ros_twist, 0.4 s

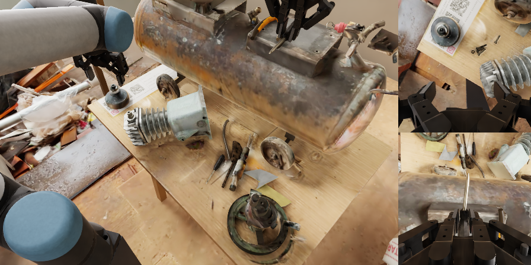R 426 -58 408, 17 0 -99, 34 94 6, 15. L 418 396 190, 0 -1 -100, 0 -100 1, 85. Camera -112 -17 729, 60 16 -79, 25 -97 -1

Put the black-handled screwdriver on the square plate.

right_twist: {linear: {x: 0.056, y: -0.079, z: -0.056}, angular: {x: -0.02, y: 0.09, z: -0.04}}
right_gripper: {position: 0.002}
left_twist: {linear: {x: 0.000, y: 0.000, z: 0.000}, angular: {x: 0.00, y: 0.00, z: 0.00}}
left_gripper: {position: 0.085}
